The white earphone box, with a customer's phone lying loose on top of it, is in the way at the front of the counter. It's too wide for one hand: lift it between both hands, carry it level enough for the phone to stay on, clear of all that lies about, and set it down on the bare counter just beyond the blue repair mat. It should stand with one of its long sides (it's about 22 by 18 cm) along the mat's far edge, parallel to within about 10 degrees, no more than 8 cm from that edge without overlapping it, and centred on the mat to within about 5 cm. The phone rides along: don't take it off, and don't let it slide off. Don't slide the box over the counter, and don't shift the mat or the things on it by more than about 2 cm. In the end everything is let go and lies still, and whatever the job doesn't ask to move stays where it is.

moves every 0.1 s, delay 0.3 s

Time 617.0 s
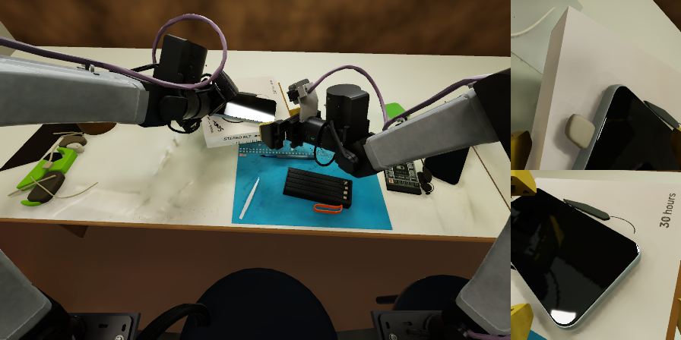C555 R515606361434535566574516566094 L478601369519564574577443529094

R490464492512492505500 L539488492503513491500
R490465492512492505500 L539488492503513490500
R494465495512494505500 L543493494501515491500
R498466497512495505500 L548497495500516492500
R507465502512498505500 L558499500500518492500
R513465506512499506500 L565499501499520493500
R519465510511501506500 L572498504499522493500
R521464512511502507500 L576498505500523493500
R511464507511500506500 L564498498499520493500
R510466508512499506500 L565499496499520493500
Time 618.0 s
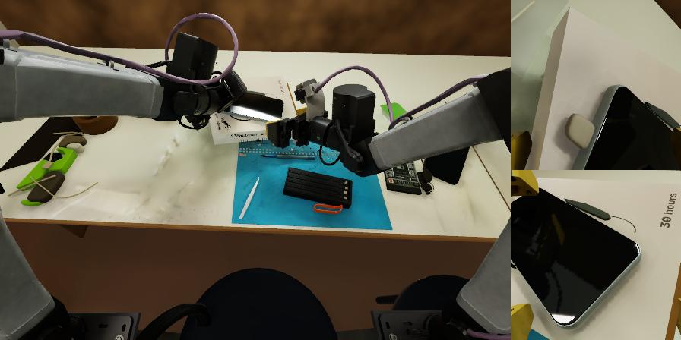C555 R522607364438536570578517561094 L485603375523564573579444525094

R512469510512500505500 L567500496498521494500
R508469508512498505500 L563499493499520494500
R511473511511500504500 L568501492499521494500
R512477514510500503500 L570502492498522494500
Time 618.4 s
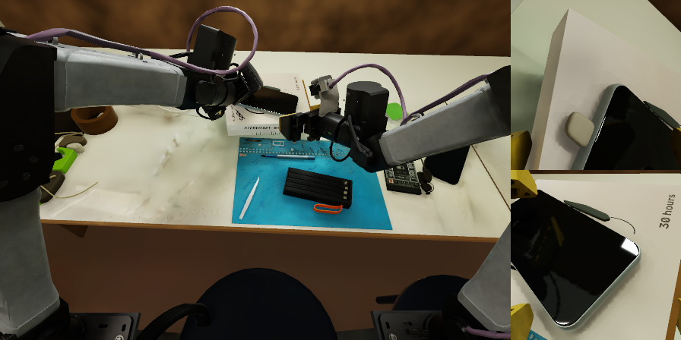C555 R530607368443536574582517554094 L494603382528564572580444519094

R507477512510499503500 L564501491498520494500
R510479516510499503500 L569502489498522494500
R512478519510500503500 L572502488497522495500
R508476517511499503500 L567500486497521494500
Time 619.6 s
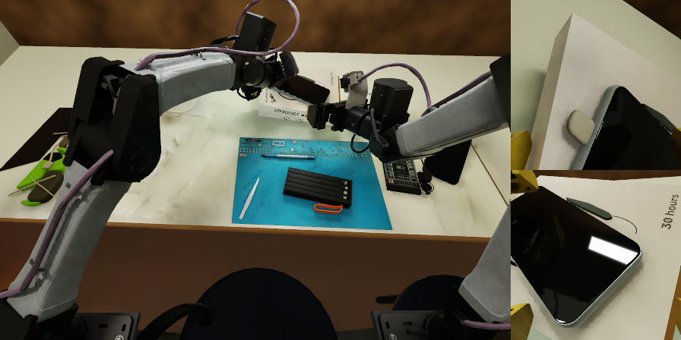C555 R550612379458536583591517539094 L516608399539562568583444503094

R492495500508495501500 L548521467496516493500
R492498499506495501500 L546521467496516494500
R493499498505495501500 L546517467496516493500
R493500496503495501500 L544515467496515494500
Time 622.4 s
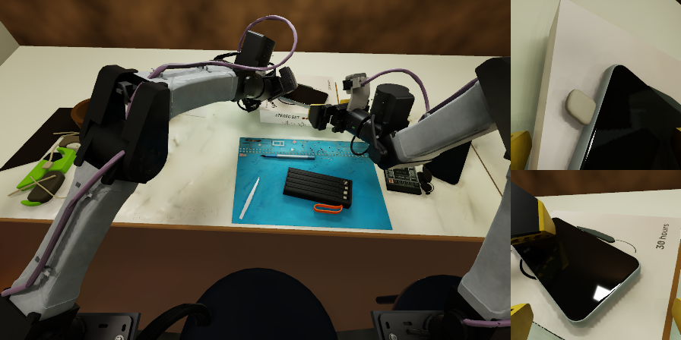C555 R552609379457530585590517540094 L515617396542566562583444503094

R517467483495504496500 L475459486500498504500
R514472484493504496500 L481465487499498504500
R512480485492503496500 L483477486497498504500
R513494490492504497500 L483498487495498506500
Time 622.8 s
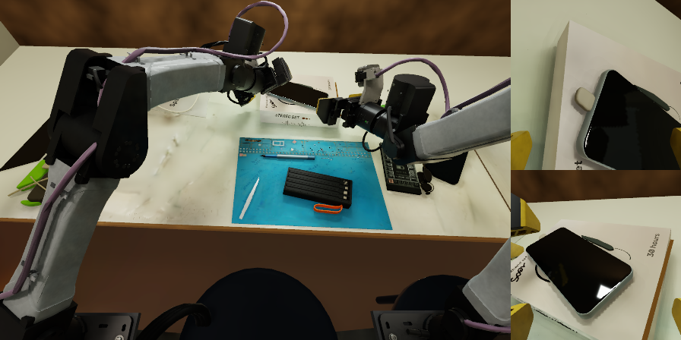C555 R553597375455530584589518541094 L512600396545560566580441499094

R517502495494505497500 L483511489493498507500
R520505497496507497500 L482517490493497507500
R521503499498507497500 L482517491493497507500
R521500500499507497500 L483516491494497507500
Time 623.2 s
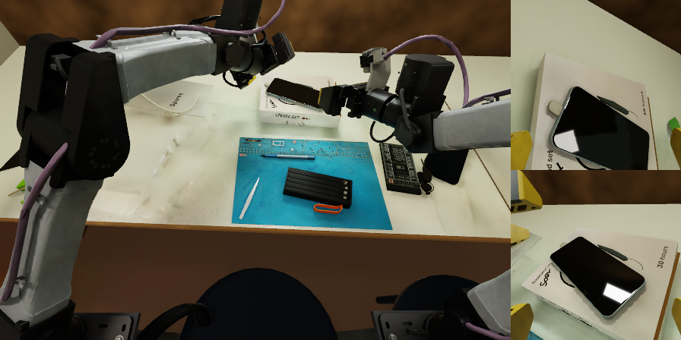C555 R551593372453534581588519543094 L512593395546558567579439497094

R521499500499507497500 L483516491494497507500
R519498500500507497500 L485514492494498506500
R516498501500506498500 L488509496496498505500
R511501500500504498500 L491504499499498504500
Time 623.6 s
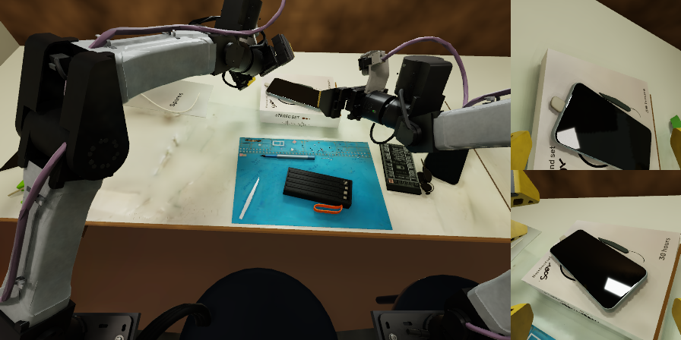C555 R551594371453536581588520543094 L511595393545560566580440499094

R505505499 L493501501500498502500
R502506498 L495500502
R500503499 L498499502
hold
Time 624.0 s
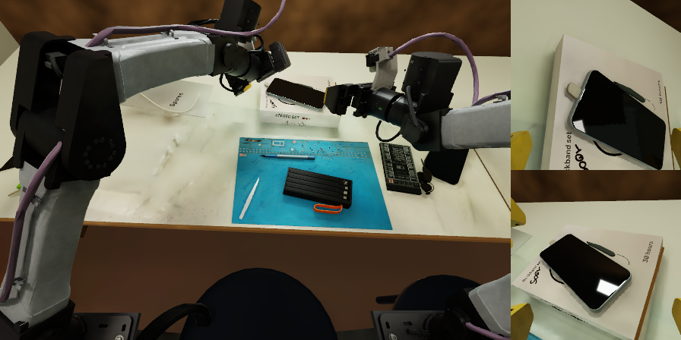C555 R555593372458536583591517538094 L509597392542565564583444503094

hold
hold
hold
hold
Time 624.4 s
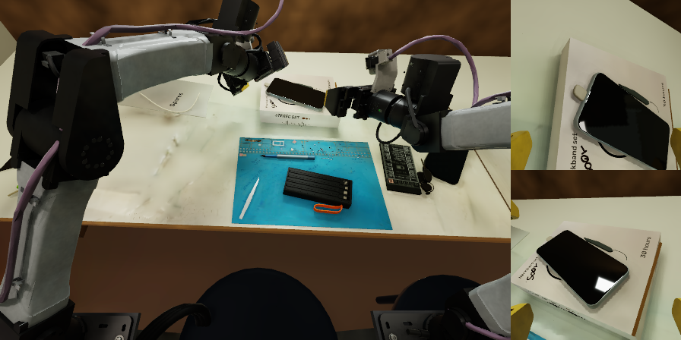C555 R555593372458537583591517538094 L508597392541564565583444503094

hold
hold
hold
hold
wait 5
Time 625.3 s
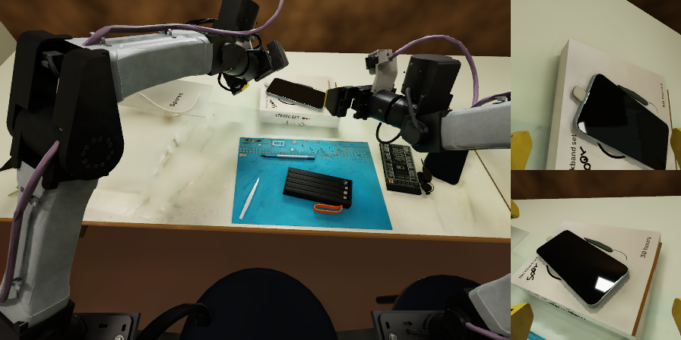C555 R555593372458537583591517538094 L508596392541564565583444503094

done
